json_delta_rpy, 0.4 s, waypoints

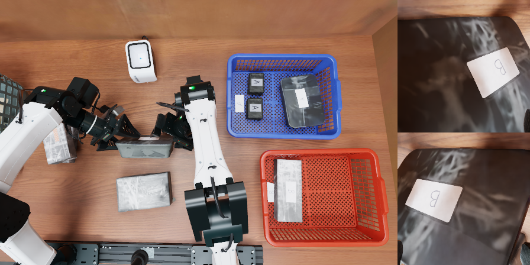R 362 -66 87, -34 66 -67, -35 -75 -56, 82. L 361 52 83, -36 -66 -66, 37 -75 55, 86. Camera 305 -196 699, 13 4 -99, 1 -100 -4

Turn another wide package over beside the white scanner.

{"right": {"position": {"x": 2.0, "y": -31.5, "z": 2.3}, "rotation": {"roll": 4.2, "pitch": -2.3, "yaw": 0.3}}, "left": {"position": {"x": 2.3, "y": 33.0, "z": 8.7}, "rotation": {"roll": -3.9, "pitch": -3.6, "yaw": -0.5}}}
